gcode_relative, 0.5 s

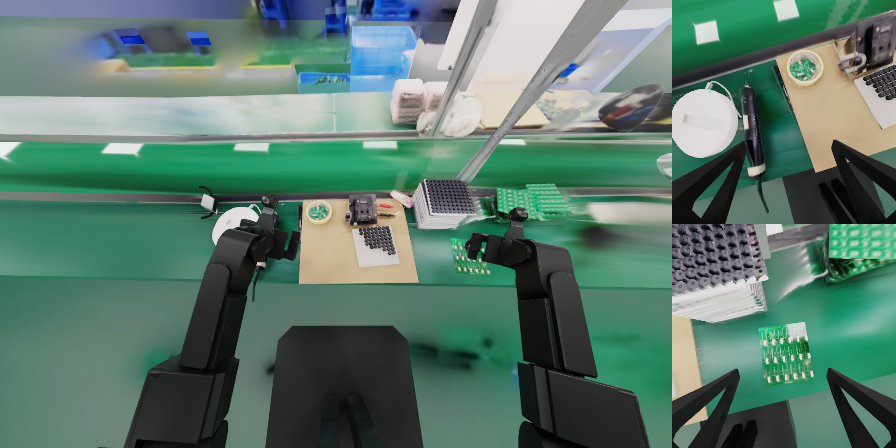R 444 -383 96, 47 -11 -88, -24 -97 -1, 99. L 468 178 133, 55 -15 -82, -26 -96 0, 99. Base. Camera 216 27 632, 50 0 -87, 0 -100 0

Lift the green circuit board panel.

T1 G91 G1 X-5.2 Y-9.7 Z-44.4 A-0.3 B-0.8 C6.9 S99.1
